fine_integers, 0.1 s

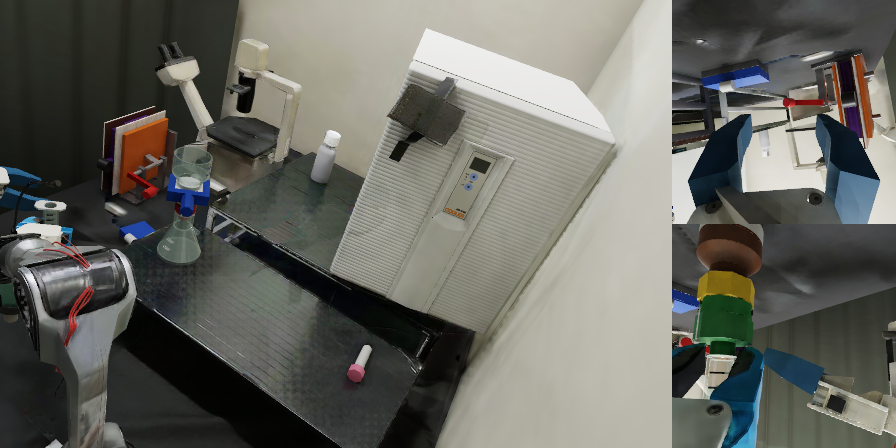R 286 131 150, 65 57 -50, -65 76 2, 24. L 368 266 134, 85 -34 -40, 43 89 14, 60. Camera -253 -536 786, 83 21 -51, 40 -87 29
28594,13104,14961,-7220,20039,4412,2366,36812,26603,13422,5289,19146,-1482,6032

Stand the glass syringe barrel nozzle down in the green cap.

28526,12916,15227,-7142,19988,4497,3898,36803,26594,13428,5299,19136,-1465,6070
